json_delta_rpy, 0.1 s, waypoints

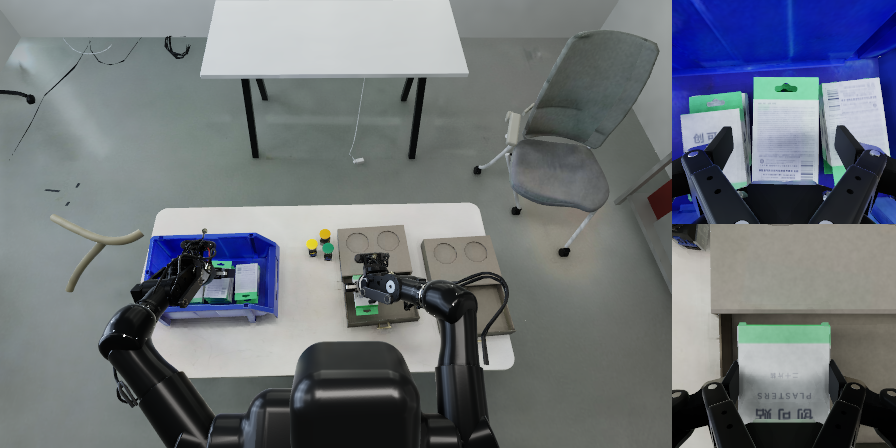R 442 -105 71, 30 3 -95, 7 -100 -1, 72. L 473 371 120, 37 -1 -93, -3 -100 0, 88. Camera 1 8 1275, 49 -2 -87, -1 -100 1

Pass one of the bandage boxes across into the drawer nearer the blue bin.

{"right": {"position": {"x": -3.8, "y": -0.8, "z": -29.4}, "rotation": {"roll": -0.1, "pitch": 0.2, "yaw": 0.1}, "grip": 0.78}, "left": {"position": {"x": 2.7, "y": -0.5, "z": -24.7}, "rotation": {"roll": -0.3, "pitch": 0.2, "yaw": 0.2}, "grip": 1.00}}
